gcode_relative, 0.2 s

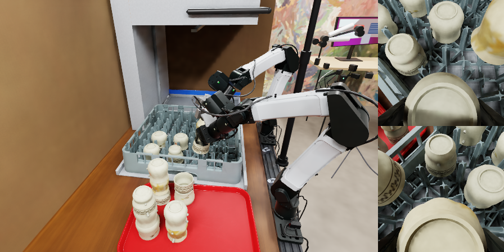R 302 -40 172, 51 47 -72, 64 -77 -5, 64. L 293 78 175, 53 -46 -71, -69 -72 -4, 55. Camera 207 764 624, 17 -85 -49, -98 -19 -2

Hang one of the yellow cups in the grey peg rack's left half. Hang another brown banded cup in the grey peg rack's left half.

T1 G91 G1 X0.1 Y-1.8 Z-0.5 A-0.3 B-0.3 C0.2 S23.0
T2 G91 G1 X-0.6 Y-2.0 Z-1.5 A0.0 B0.3 C-0.3 S13.9
